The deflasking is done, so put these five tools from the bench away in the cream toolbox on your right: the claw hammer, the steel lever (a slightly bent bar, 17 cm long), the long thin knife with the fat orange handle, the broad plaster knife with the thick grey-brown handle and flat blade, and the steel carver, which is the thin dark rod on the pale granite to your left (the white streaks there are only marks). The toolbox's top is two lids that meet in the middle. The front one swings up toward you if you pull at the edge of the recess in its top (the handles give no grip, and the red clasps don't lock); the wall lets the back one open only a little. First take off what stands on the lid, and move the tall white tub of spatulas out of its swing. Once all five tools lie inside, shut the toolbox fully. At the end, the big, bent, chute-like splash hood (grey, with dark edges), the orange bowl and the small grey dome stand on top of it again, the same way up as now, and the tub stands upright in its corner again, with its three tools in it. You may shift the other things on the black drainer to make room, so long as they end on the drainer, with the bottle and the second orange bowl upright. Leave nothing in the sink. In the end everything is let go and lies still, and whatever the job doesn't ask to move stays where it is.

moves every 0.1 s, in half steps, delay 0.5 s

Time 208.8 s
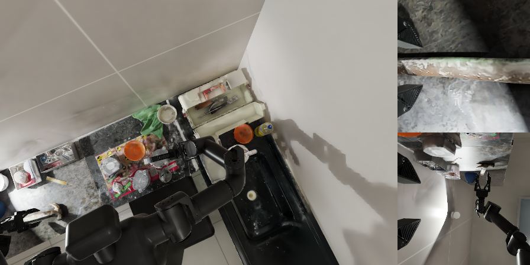C582 R431815260403499475503400493051e537753246 L275866184525597507475500597052e316762141

L506512502
L506512502
L507510503
L507510503
L506510500
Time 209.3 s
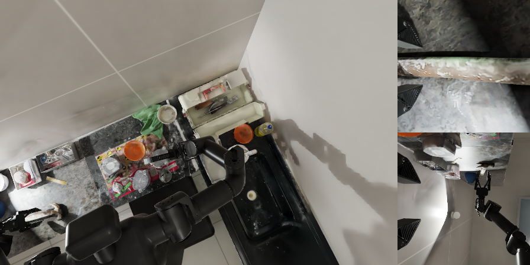C582 R431815260403499475503400493051e537753246 L276868184525597507475500597052e316763142

L506510502
L506508502
L506504502500502500460
L504502500500502500460
L503502499500502500460
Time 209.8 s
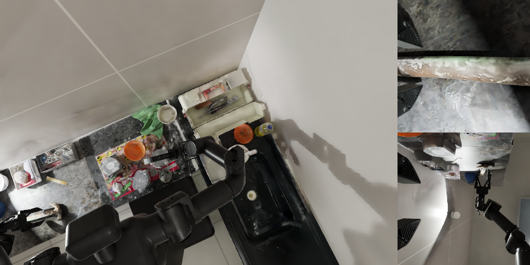C582 R431815260403499475503400493051e537753246 L276871185525597507475500597052e316764143

L501502498500500500472
L502502501500500500472
L502500501500500500472
hold
L501500498
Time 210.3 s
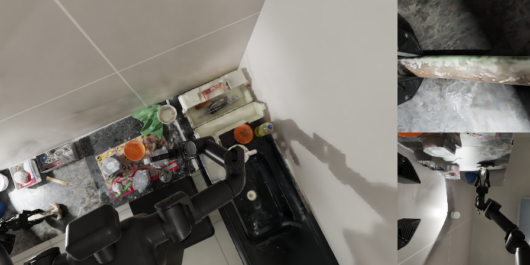C582 R431815260403499475503400493051e537753246 L277872185525597507475500597029e316765143

L500500500
L500500500
hold
hold
L502488501
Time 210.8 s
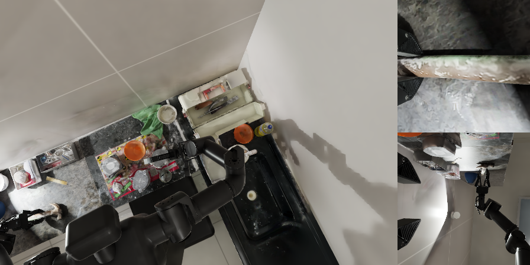C582 R431815260403499475503400493051e537753246 L277872185525597507475500597029e316765143

L502476501
L498468499
L494468498
L496468500
L497466503
L497464503500502500490
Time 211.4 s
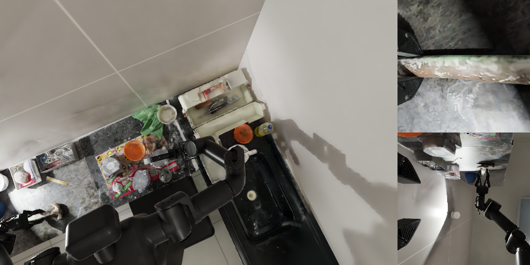C582 R431815260403499475503400493051e537753246 L278871185525597506475500597029e316765142

L497464503
L494464504501504503490
L496464505
L497468501
L498470504500502500490
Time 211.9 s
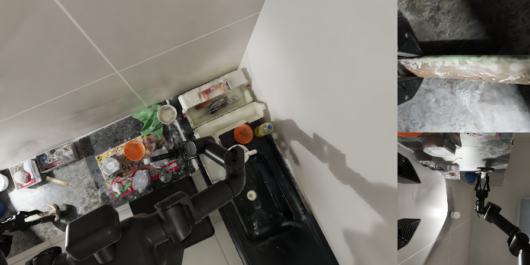C582 R431815260403499475503400493051e537753246 L278864185526596506476500597029e316761137

L500468506500504500490
L498464510502506501490
L498464510
L501464509500504500490
L501466509500506500490
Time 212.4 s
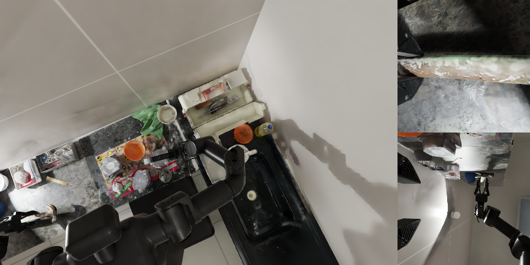C582 R431815260403499475503400493051e537753246 L278857185525597506477500597029e316757133

L499468508
L498468510502504501490
L500466511502504501490
L500464511502506501490e490472494
L500466511502506501490e490470494
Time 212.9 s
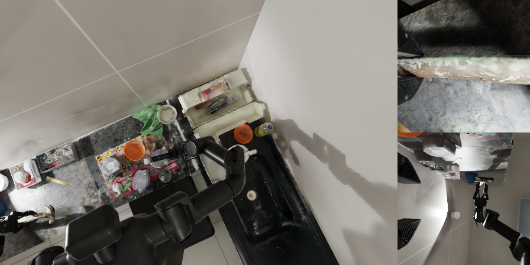C582 R431815260403499475503400493051e537753246 L279849186526596504481501598029e315754130

L497478503
L497490501
L498494504
L498494506
L498494506
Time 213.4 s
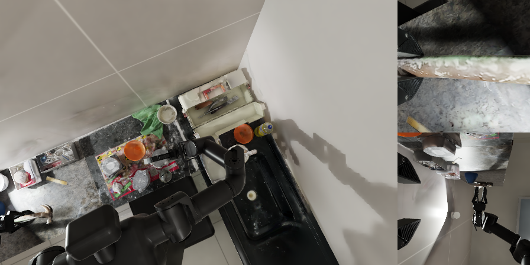C582 R431815260403499475503400493051e537753246 L280842188526596504485500599029e315751129

L498494506
L498496504
L498496504
hold
hold
hold
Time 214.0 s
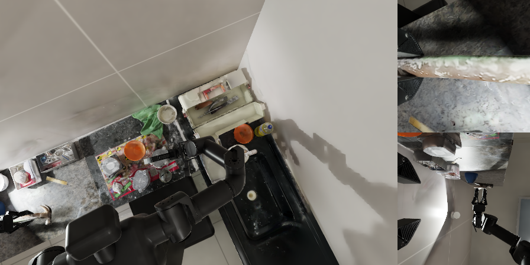C582 R431815260403499475503400493051e537753246 L280841188526597504486500599029e314749129

hold
L507500516506506502490e500502500
L529496555517526507490e502506501
L566488602535550510490e503514503
L613474636549570507490e505520509
L655460638555582503490e504522510
L687446619556588499490e506524511
L697442580552588495490e506524511
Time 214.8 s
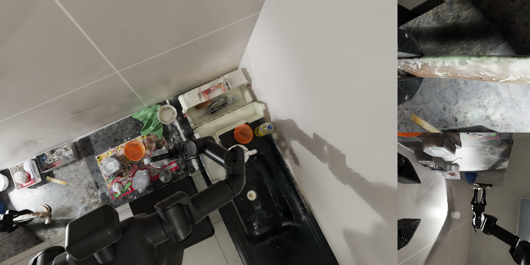C582 R431815260403499475503400493051e537753246 L280840191524597506491497600029e314749129

L681448539540578492490e506522513
L641460509526562493490e504518512
L586474500517538496490e503512508
L536490502508514497490e501506503
L510498502
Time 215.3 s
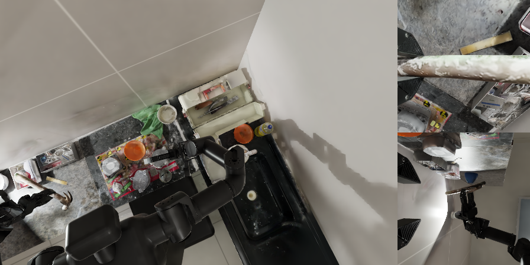C582 R431815260403499475503400493051e537753246 L315831220533590529554457573029e315753131

L504500502
L504500502
L504500502
L504500502
hold
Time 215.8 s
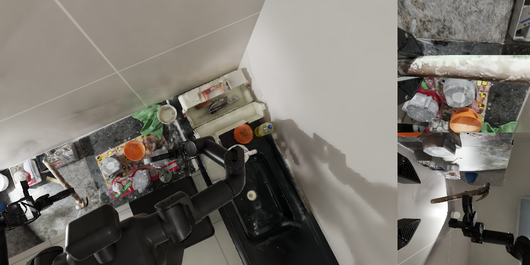C582 R431815260403499475503400493051e537753246 L339824223547584529574445539029e315756133

L507502505e502502501
L516504513503498493490e502510505
L533506526506498485490e506518511
L546510540507496477490e508528518
L563508553511496472490e510536528
L574506567514496467490e512540535
L586502576515498463490e512544544
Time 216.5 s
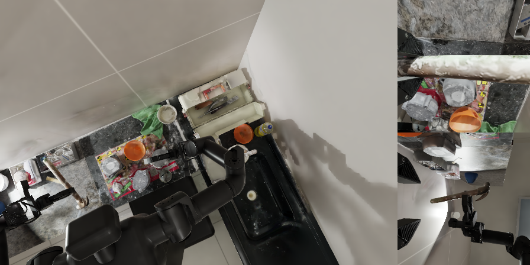C582 R431815260403499475503400493051e537753246 L340824223548583529573444539029e315757134

L594496583518500462490e514546555
L605486588519502463490e516544562
L612480586519506463490e516542571
L617476580519510463490e516536582
L619472574521514465490e516528588
